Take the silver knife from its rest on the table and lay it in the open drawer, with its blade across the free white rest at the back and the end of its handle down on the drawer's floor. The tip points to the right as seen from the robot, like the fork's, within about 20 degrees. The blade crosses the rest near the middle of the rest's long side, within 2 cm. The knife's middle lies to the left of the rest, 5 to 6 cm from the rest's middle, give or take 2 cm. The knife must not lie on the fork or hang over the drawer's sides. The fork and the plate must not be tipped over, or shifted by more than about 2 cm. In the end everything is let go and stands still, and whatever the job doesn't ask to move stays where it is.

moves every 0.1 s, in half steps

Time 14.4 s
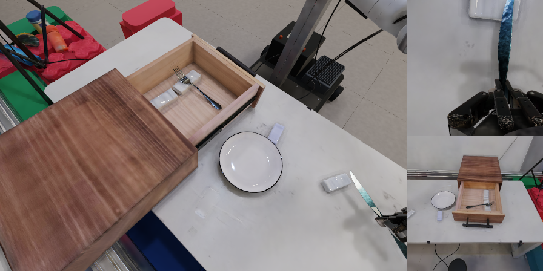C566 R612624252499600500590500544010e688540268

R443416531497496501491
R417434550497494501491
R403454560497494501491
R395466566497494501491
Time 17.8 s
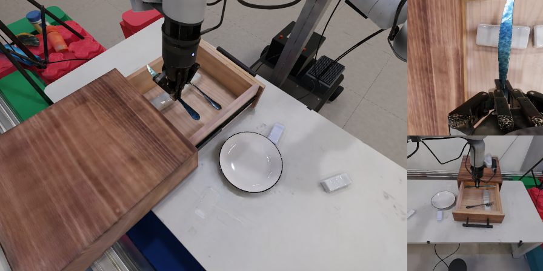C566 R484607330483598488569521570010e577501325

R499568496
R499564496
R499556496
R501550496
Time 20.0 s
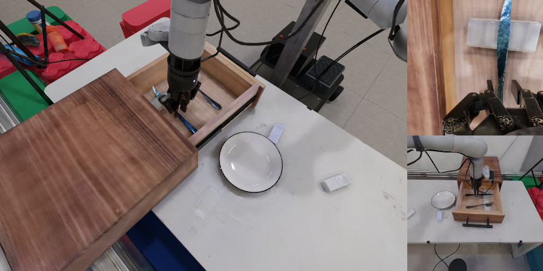C566 R485622329484598488568520570035e574505323

R509424510
R511410512
R513406513
R511414512
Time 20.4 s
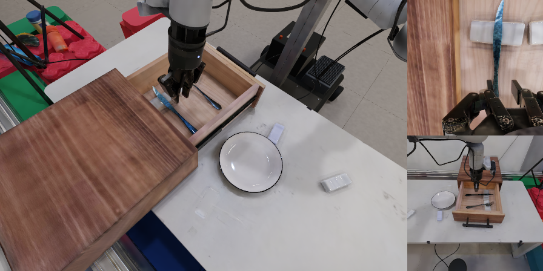C566 R487606331483598488568520570035e579499325

R511426512
R509444510
R506454508
R502474505
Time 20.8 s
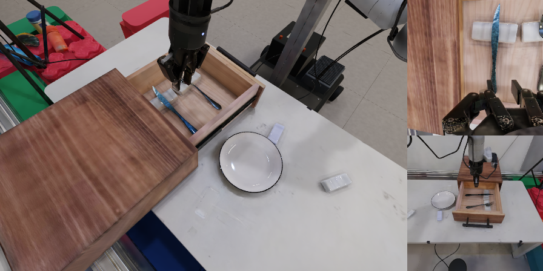C566 R489595332483598488568521570035e582496327

R501490504
hold
hold
hold
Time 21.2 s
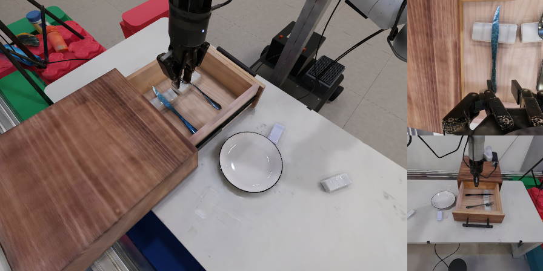C566 R489594333483598488568521570035e582496327

hold
hold
hold
hold
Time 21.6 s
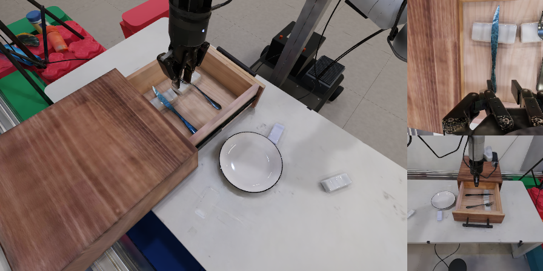C566 R489594333483598488568521570035e582496327

hold
hold
hold
hold
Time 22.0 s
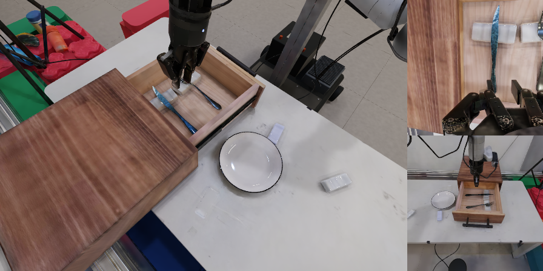C566 R489594333483598488568521570035e582496327

done
